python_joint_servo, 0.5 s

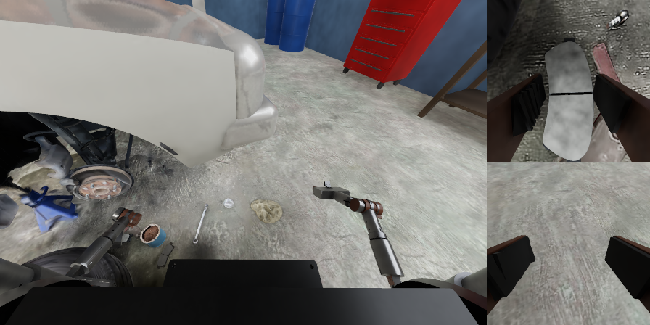R joints -101 79 112 -98 25 46 -11, 657 -451 187, 72 2 -69, 1 -100 -2, 72. L joints -84 -84 82 -72 18 78 -116, 419 685 35, -13 45 -88, 96 28 0, 49. Torso joints 19. Base. Head 0 48. Camera 153 0 969, 67 0 -74, 0 -100 1
right.servo_j([-1.763, 1.375, 1.951, -1.710, 0.431, 0.806, -0.184])
right.gripper.move(0.072)
left.servo_j([-1.465, -1.460, 1.435, -1.263, 0.309, 1.357, -2.022])
left.gripper.move(0.049)
torso.move(0.019)
base.move(0.000, 0.000, 0.000)
head.move(0.000, 0.846)

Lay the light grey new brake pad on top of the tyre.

left.servo_j([-1.444, -1.462, 1.420, -1.427, 0.305, 1.487, -1.968])
left.gripper.move(0.004)
